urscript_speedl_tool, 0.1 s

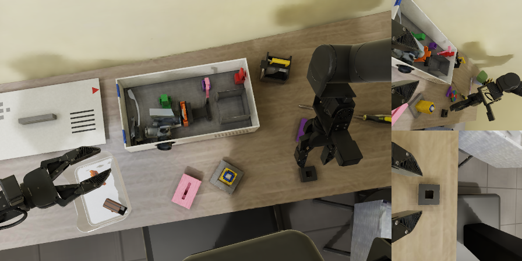R 313 929 69, 7 87 -49, -99 -1 -16, 56. L -209 758 57, 82 35 45, 48 0 -88, 48. Camera 990, 0 99 17, 100 0 0

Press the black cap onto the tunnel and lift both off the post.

speedl(in_tool([0.025, -0.011, 0.065, 0.00, 0.00, 0.00]), a=5) # right
rq_move(122) # right
speedl(in_tool([0.000, 0.000, 0.000, 0.00, 0.00, 0.00]), a=5) # left
rq_move(141) # left
